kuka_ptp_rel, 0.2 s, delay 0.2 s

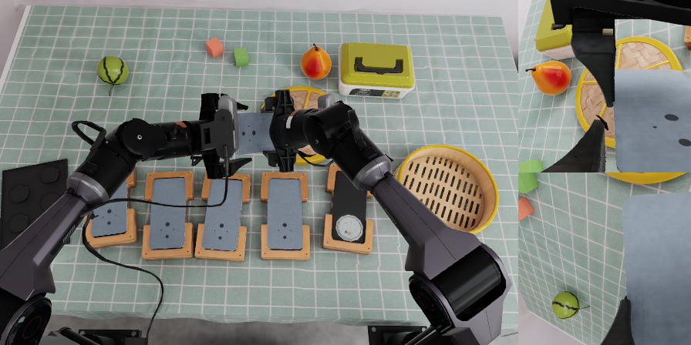R joints 32 103 -91 7 46 113, 395 -31 196, 45 36 -81, -86 -6 -51, 73. L joints -23 92 -73 -49 38 104, 369 21 232, 40 -69 -60, -86 -6 -50, 89. Camera 9 -4 872, 40 -1 -91, -1 -100 1

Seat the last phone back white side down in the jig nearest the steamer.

R: PTP_REL {A1 -0.99, A2 -1.81, A3 3.38, A4 -0.18, A5 0.63, A6 -7.66}
R: GRIP(61.6)
L: PTP_REL {A1 1.96, A2 -3.79, A3 1.39, A4 1.51, A5 2.96, A6 -2.22}
L: GRIP(90.0)
